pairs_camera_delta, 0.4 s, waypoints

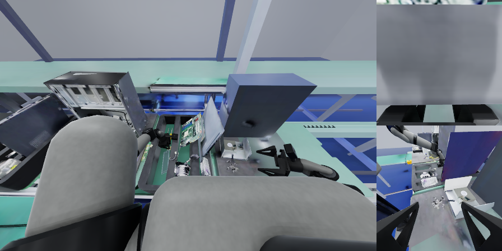R 333 161 489, -88 1 48, 35 -68 65, 89. L -147 156 802, 31 67 67, -2 71 -70, 43. Base. Camera 603, -1 -70 -72

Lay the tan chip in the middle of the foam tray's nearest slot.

R: position x=+0 y=+0 z=+0 grip=-1 | L: position x=+2 y=-57 z=-51 rotation rx=+1.0 ry=+0.6 rz=-0.8 grip=-1 | base forward=+0 left=+0 turn_left=+0.0
